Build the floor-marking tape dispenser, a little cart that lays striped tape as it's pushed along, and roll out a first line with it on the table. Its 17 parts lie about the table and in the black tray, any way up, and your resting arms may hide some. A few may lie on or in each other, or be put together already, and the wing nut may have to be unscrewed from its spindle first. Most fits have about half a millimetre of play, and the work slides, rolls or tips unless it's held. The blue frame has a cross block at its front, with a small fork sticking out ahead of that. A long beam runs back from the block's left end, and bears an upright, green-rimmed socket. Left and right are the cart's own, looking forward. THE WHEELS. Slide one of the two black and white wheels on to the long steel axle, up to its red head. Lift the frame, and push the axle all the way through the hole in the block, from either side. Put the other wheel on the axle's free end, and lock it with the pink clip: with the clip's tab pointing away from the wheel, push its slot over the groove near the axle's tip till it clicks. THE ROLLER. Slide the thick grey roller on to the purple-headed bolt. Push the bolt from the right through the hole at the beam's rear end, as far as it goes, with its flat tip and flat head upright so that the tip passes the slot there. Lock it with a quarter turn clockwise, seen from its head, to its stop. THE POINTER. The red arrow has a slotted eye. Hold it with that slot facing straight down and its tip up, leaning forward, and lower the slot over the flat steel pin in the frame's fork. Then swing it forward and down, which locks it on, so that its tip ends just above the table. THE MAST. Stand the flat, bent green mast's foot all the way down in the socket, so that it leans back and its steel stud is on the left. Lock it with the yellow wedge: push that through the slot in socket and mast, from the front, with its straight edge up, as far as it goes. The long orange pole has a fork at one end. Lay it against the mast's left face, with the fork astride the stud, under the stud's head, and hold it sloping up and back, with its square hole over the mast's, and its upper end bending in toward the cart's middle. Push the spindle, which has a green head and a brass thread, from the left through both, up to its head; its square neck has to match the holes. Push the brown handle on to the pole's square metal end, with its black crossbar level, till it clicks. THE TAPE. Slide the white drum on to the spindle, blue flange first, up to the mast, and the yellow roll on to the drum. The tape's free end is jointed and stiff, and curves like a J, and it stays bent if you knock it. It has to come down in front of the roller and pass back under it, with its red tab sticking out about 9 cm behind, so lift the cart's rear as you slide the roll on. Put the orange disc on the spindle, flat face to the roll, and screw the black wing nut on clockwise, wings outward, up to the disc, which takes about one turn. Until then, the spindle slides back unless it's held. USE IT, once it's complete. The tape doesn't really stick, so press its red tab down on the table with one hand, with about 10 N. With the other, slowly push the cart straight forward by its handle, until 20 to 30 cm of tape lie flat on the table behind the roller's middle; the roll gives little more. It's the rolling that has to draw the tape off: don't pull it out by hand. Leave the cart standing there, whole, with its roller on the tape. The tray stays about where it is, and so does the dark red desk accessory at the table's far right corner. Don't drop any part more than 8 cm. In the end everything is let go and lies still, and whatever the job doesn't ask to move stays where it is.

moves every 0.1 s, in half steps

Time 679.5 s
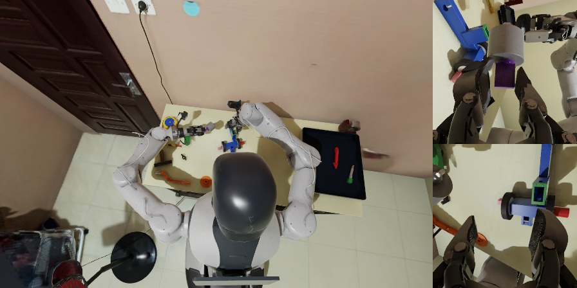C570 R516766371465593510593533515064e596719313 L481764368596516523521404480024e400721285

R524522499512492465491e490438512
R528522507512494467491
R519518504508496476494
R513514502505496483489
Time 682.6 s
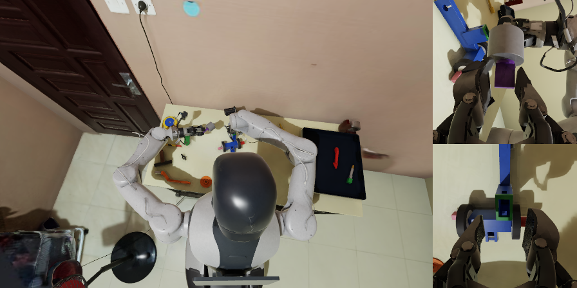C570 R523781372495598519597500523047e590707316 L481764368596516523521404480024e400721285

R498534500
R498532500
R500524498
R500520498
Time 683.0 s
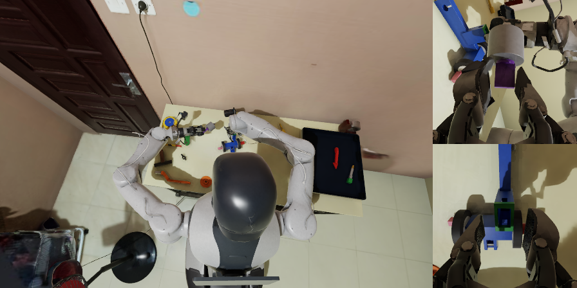C570 R523786372495598519597500523047e589710316 L481764368596516523521404480024e400721285

R500518500e494500501
R500518500e492498502
R500512502
R500510502
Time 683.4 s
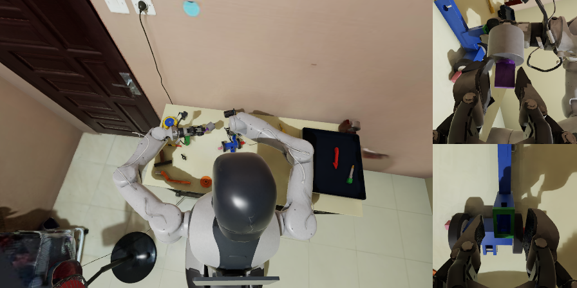C570 R523788373495598519597500523047e588710316 L481764368596516523521404480024e400721285

R500512500
R500514498
R500510498500500498460
R500506498500500498460
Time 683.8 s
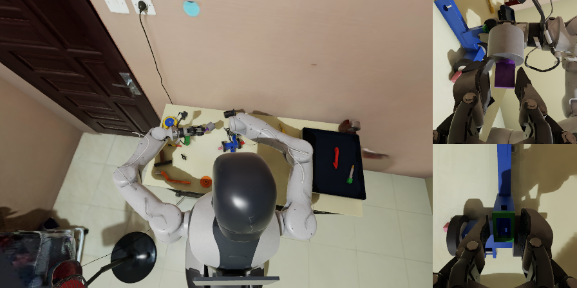C570 R523790373496598519597500523029e588710316 L481764368596516523521404480024e400721285

R500504498500500500467
R500504498500500500477
R500504498500500500477
R500504498500500500477
R500504498
R500504498
R500504498
R500504498
R500504498
R502504498
R502504498
R502504498
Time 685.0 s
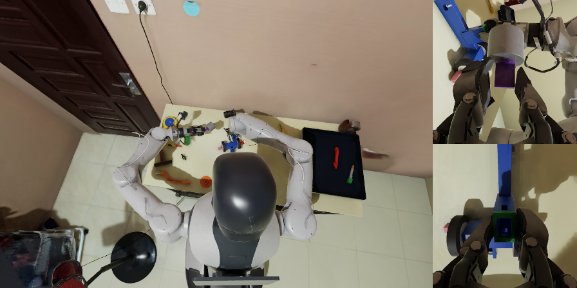C570 R522790373496598519597500523024e589710316 L481764368596516523521404480024e400721286

R499496496511496504490 L500524500
R499486494524492508490 L500550500
R494490491518478507490 L501568496498500502490
R488496492509468504490 L501570494
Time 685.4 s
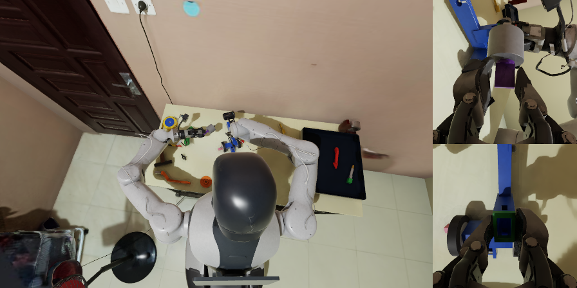C570 R521788372489595530594501534024e595711314 L481773368596516523521404479024e403725287

R489494496511468504490 L499566496498498502490
R493492493516470507490 L499566496
R499494494509484504490 L500542498
R501496494507486505490 L502538498e514530497
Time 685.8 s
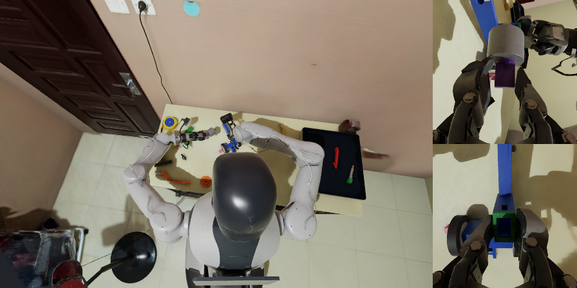C570 R519787371479591535587501550024e600711313 L481783368596517523522405480024e407730288

R497494496512482508490 L500536500498498500490e518532497
R499494496512484508490 L502538500
R501496496505492503490 L500524500
R502498498505492503490 L507512507
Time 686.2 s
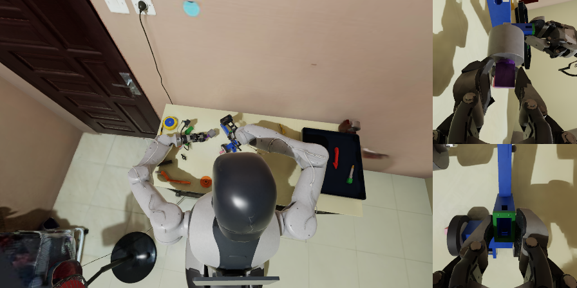C570 R518786370472588538581501558024e604711311 L482789368596517524522404481024e410734288

R500496498507490505490 L512506512
R502496498505492505490 L514504511
R502498498503494504490 L510502510
R502498500504494501490 L506502509
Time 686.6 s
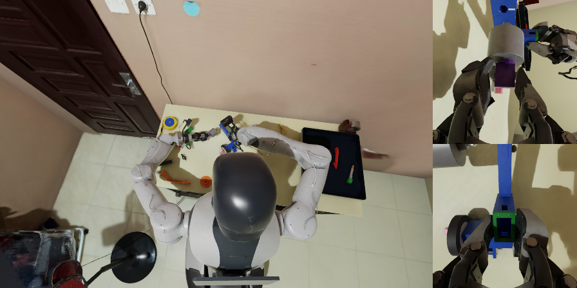C570 R518785370467586539578502562024e606712310 L484789370596517524522404481024e412735290

R502498500504494501490 L507502507
R502498500503494504490 L507502507e510514498
R502498500503496504490 L508502509e510514498
R502498500 L505502507
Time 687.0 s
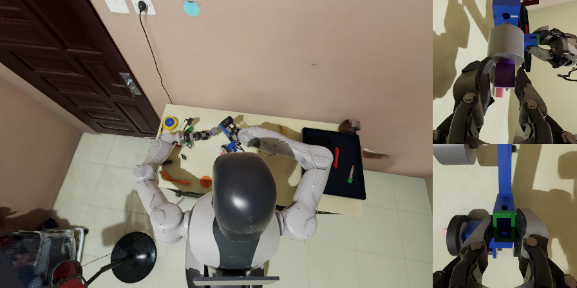C570 R518785370464584540576502565024e608712309 L485789371596517524522404481024e414737290

L502502502
hold
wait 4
L501502504500500502490
L505500507501502504490
